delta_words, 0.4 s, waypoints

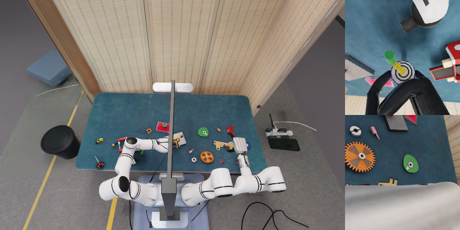R 392 1109 498, -59 66 47, 7 -53 84, 105, tips -33 65 144, -39 158 146, -35 73 84, -48 74 69, -61 80 56. L -226 1232 511, 20 84 51, -97 10 22, 44, tips 30 87 120, 52 127 139, 44 73 82, 57 75 69, 70 80 55. Camera 1303, 1 84 54, 100 -1 0

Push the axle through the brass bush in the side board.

L left 5 down 8 near 21 tipaway 1 ccw 10 tipleft 1 close 44t500500500i500500500
